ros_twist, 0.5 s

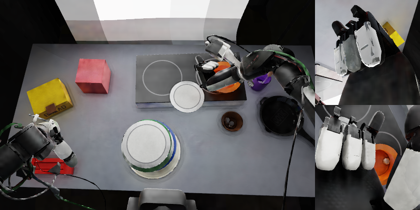R 584 -126 208, 92 14 -37, 39 -45 80, 37, tips 43 103 67, 46 40 74, 26 75 5, 39 74 -10, 51 73 -28. L 265 302 134, -27 -49 -83, 59 60 -54, 67, tips 15 -119 79, 17 -26 81, 18 -73 13, 35 -73 3, 51 -72 -7. Camera 150 -8 870, 36 4 -93, 2 -100 -4

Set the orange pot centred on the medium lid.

right_twist: {linear: {x: 0.010, y: -0.023, z: -0.020}, angular: {x: 0.27, y: 0.33, z: -0.57}}
right_gripper: {position: 0.043}
right_thumb: {thumb_x: 0.000, thumb_y: 0.000, thumb_z: 0.000}
right_index: {index_x: 0.000, index_y: 0.000, index_z: 0.000}
right_middle: {middle_x: 0.000, middle_y: 0.000, middle_z: 0.000}
right_ring: {ring_x: 0.000, ring_y: 0.000, ring_z: 0.000}
right_little: {little_x: 0.000, little_y: 0.000, little_z: 0.000}
left_twist: {linear: {x: -0.014, y: 0.082, z: -0.027}, angular: {x: 0.48, y: -0.21, z: -0.47}}
left_gripper: {position: 0.081}
left_thumb: {thumb_x: -0.002, thumb_y: -0.007, thumb_z: 0.000}
left_index: {index_x: -0.001, index_y: 0.007, index_z: 0.000}
left_middle: {middle_x: 0.000, middle_y: 0.000, middle_z: 0.000}
left_ring: {ring_x: 0.000, ring_y: 0.000, ring_z: 0.000}
left_little: {little_x: 0.000, little_y: 0.000, little_z: 0.000}
